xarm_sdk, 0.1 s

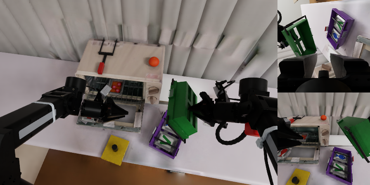R 345 -138 246, 29 70 -65, 19 63 75, 16. L 319 91 204, 17 -89 -43, 3 44 -90, 29. Camera 47 -2 793, 53 8 -84, 14 -99 0
right.set_servo_cartesian([344.5, -138.3, 245.6, 130.9, 2.5, 159.8])
right.set_gripper_position(162)
left.set_servo_cartesian([318.5, 91.2, 204.0, -115.3, 5.9, -172.2])
left.set_gripper_position(295)

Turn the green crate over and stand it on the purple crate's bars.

right.set_servo_cartesian([326.3, -110.9, 272.6, 121.4, -0.6, 159.6])
right.set_gripper_position(0)
left.set_servo_cartesian([325.9, 84.9, 214.4, -109.1, 1.0, -168.4])
left.set_gripper_position(302)
